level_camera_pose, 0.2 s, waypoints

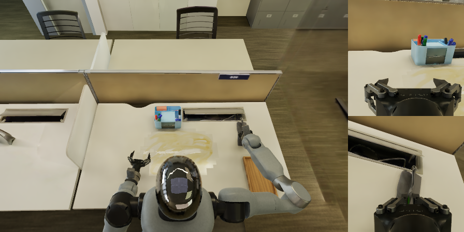R 505 1284 762, 18 71 68, 94 -32 8, 11. L -201 1259 587, 13 31 94, 99 -3 -13, 102. Camera 1351, 1 82 57, 100 -1 0
R626821441518571568594468508011 L450815397513531594599497487102

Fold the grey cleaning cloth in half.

R620826441519570569594467509000
